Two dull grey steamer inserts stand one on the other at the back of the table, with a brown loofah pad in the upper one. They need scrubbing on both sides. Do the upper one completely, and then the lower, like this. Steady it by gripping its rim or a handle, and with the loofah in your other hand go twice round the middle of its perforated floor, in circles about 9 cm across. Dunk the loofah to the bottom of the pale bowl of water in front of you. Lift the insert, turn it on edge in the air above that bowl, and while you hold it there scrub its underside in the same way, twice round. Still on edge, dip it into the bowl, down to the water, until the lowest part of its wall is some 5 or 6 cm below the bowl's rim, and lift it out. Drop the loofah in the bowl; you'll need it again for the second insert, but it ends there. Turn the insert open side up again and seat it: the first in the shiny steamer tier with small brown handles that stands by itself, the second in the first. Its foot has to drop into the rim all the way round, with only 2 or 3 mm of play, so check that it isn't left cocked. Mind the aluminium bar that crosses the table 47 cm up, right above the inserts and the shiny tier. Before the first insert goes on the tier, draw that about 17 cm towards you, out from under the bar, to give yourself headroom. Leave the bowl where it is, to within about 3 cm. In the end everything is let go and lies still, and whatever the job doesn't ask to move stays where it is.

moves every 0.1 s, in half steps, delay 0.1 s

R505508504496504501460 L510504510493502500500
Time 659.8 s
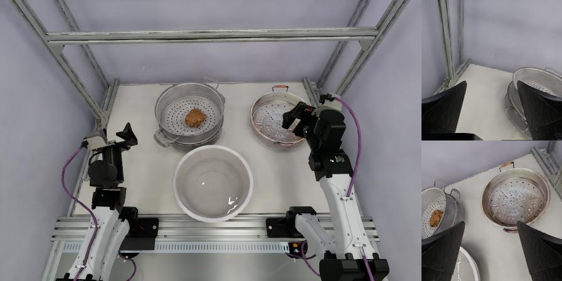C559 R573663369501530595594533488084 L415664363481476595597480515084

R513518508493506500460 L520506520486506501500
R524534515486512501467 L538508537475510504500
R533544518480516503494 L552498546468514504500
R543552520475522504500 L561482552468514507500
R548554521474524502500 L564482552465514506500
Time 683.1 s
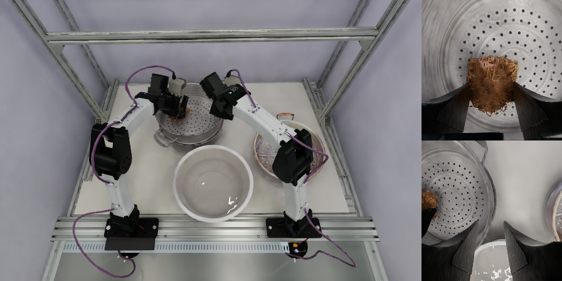C559 R510689392507577563595513472040 L462708411537575555586494450065

R490502507
R494498505
R494498505
R494498505
R495498504
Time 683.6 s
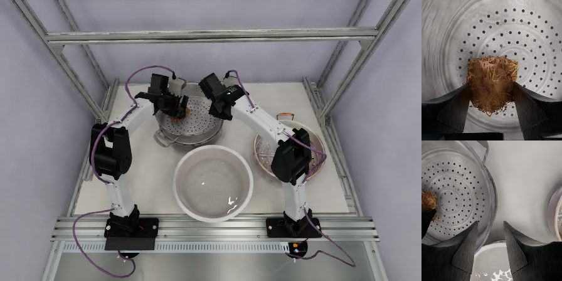C559 R509689393508576564595513472040 L462708411537575555586494450065

R497500502
hold
hold
hold
R500504497
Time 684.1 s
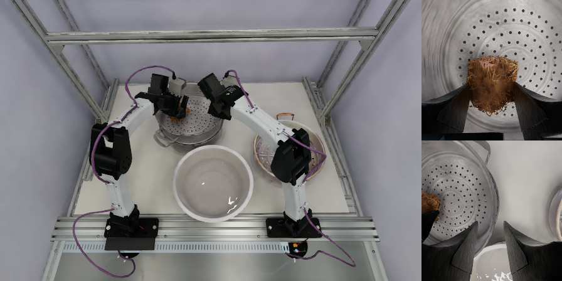C559 R509689394508575565595514472040 L462708411537575555586494450065

R502504499
hold
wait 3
R500514510
R500530517501500502500
R503550528
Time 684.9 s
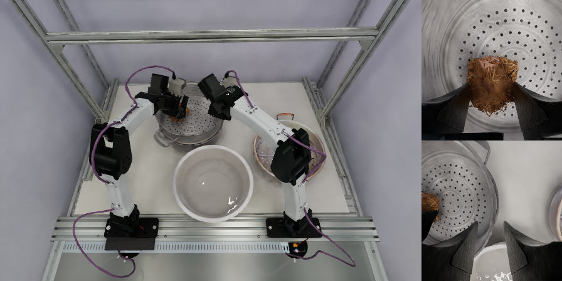C559 R509690394508576565595514472040 L462708411537575555586494450065

R505560534
R502550536
R502538536
R501526532504496502500
R499520526504494502500
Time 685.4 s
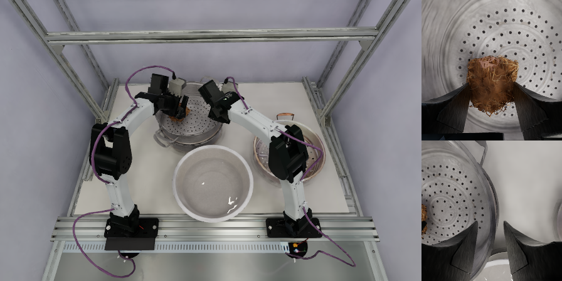C559 R509701398510576565595513470040 L462708411537575555586494450065

R500520520501494502500
R502512516
R502512513
R504514512
R503516510
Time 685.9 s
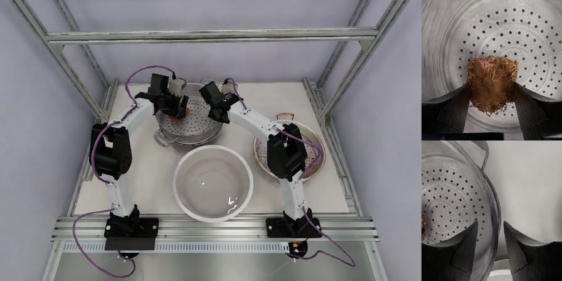C559 R509703400509574566595515471040 L462708411537575555586494450065

R504520512
R503518510
R502512509
R501506504
R502504503
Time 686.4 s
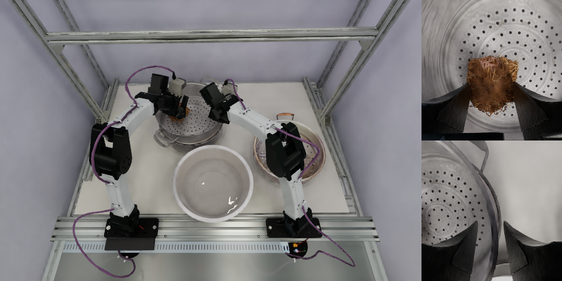C559 R509706402509574566595514471040 L462708411537575555586494450065

R502502503
R502502503
hold
hold
hold
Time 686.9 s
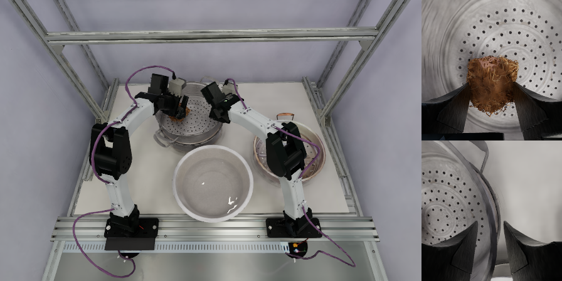C559 R510706402508575565595514472040 L462708411537575555586494450065

hold
hold
hold
R500498500503502500460 L503514508
R500498500503502500460 L505528514
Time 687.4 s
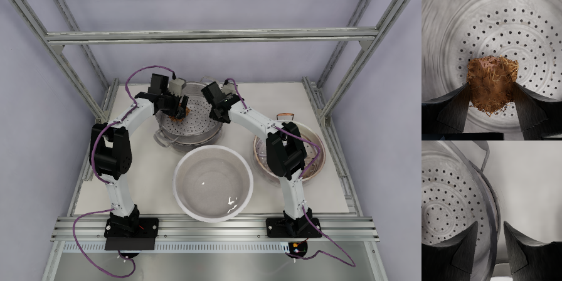C559 R509707402507575565595514473034 L462708411537575555586494450065

R500498500503502500474 L506536521
R498500497501500502492 L505538524
R500500500501502502492 L508530527
R500500500501502502492 L510522530502498499490
L524524535497496500490
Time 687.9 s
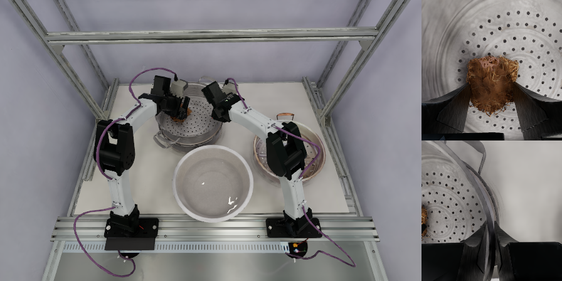C559 R510707402508575566595514473009 L463714415538574555586494449065

L536526538491492502490
L560524533491492502490
L575522517491492502490
L582520486493494500490
L582516466493496500490
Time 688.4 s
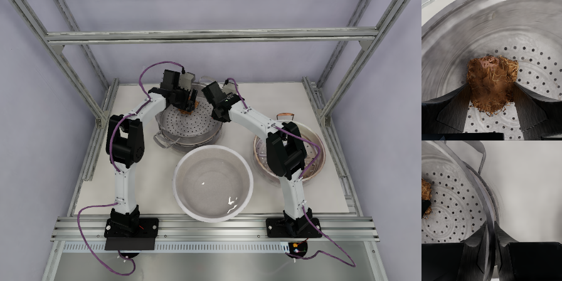C559 R510707402508575566595514473009 L475714425538571559587495451065

L569514446494496499490
L560512433
L535514416494498499490
L514512395493500500490
L485516384490504503490
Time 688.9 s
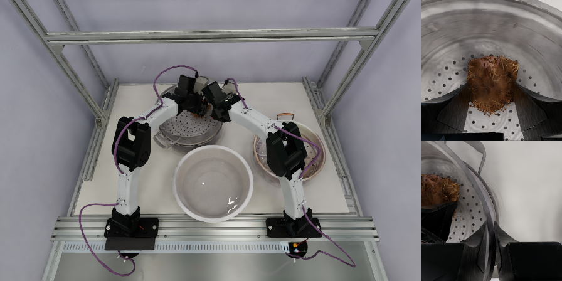C559 R510707402508575566595514473009 L486714418539569561587495450065

L464518385488506504490
L437520402486506505490
L421522417486508505490
L407524442486508508490
L392526466486504508490
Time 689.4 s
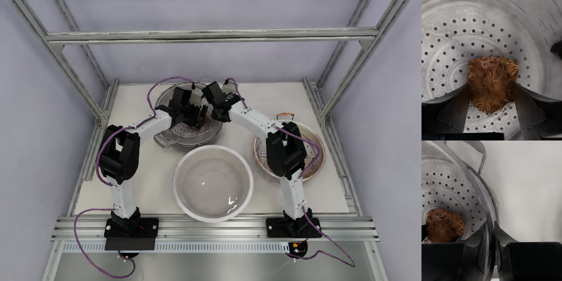C559 R510707403508575566595514473009 L480714402542570557584493446064

L394528495486502511490
L400530507484500509490
L422530523483498510490
L443530540483496510490
L477530552484496509490
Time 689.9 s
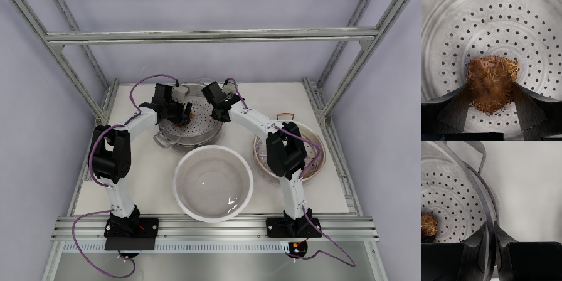C559 R510707403508575566595514473009 L466714409540571557586493449064

L500530553484496509490
L522528543486496508490
L539526536488494507490
L557522513489492506490
L576520495492494503490
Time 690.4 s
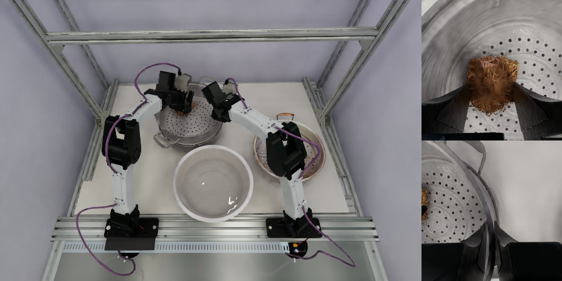C559 R510707403508575566595514473009 L469714424538572559587494451064

L582518469493496500490
L579514456494496499490
L559512439494496499490
L544512425496498498490
L512512406496498501490
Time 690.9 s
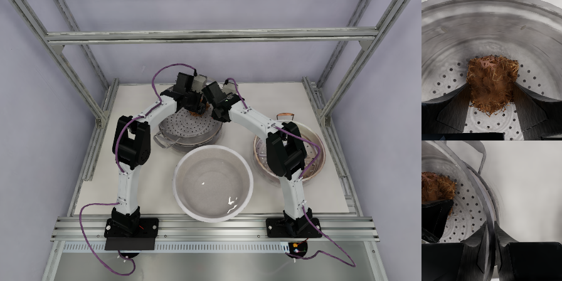C559 R510707403508575566595514473009 L485714421539570560586495450064

L496514388491502502490
L469516386488504504490
L448520394486506505490
L424522415486506505490
L413524430485508506490
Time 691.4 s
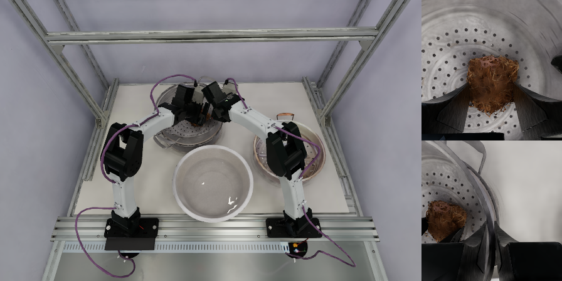C559 R510707403508575566595514473009 L484714406541570559585494448064

L397526462486506508490
L391526484487502510490
L401528504486500511490
L411530514483498510490
L438530531483498510490
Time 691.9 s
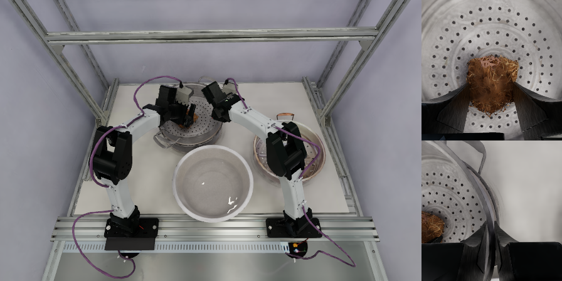C559 R510707403508575566595514473009 L469714406541571558585493448064

L460530550483496510490
L494530555484496509490
L514528549485494506490
L536526535486494505490
L552524523489492506490
